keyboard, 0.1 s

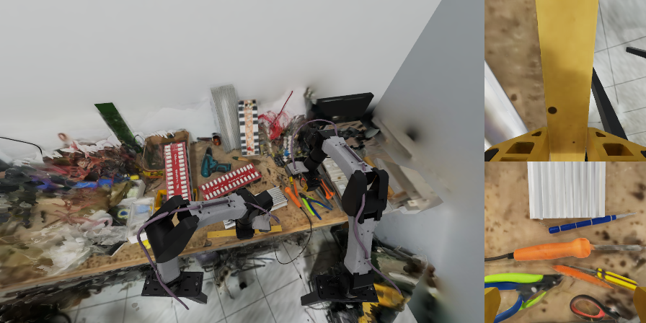R 243 738 485, -32 94 -13, -37 0 93, 94. L 3 806 285, -3 100 0, 9 0 -100, 23. Camera 866, 0 78 62, 100 0 0

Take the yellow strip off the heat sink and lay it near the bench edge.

L> f6 s1 q1 x23
